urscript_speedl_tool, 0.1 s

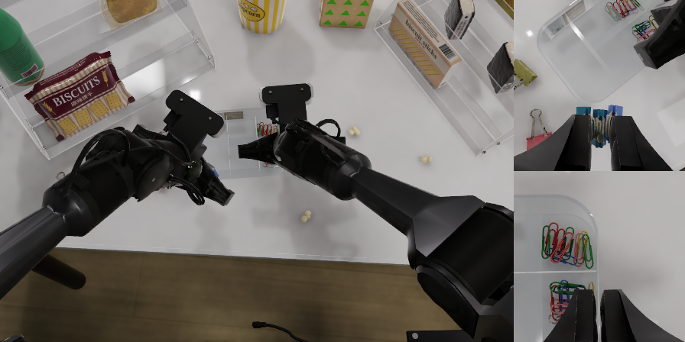R 50 807 354, -3 91 42, 100 -1 8, 2. L -85 729 292, 24 90 37, 80 3 -60, 11. Camera 850, 0 93 36, 100 0 0

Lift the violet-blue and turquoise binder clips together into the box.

speedl(in_tool([0.000, 0.000, 0.000, 0.00, 0.00, 0.00]), a=5) # right
rq_move(254) # right
speedl(in_tool([0.061, -0.063, 0.010, -0.36, -0.02, 0.63]), a=5) # left
rq_move(236) # left
